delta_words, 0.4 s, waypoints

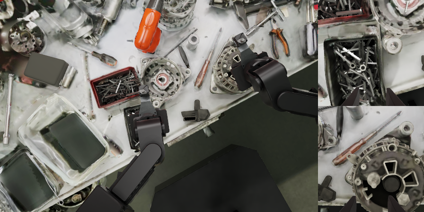R 225 993 175, -19 93 30, 87 2 49, 30. L -29 1053 36, -4 97 23, 99 1 16, 25. Camera 1212, 0 100 7, 100 0 0

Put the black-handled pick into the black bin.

R left 66 down 56 away 46 tipnear 3 cw 2 open 1 L left 81 up 5 near 97 tipaway 5 ccw 4 tipleft 1 open 1
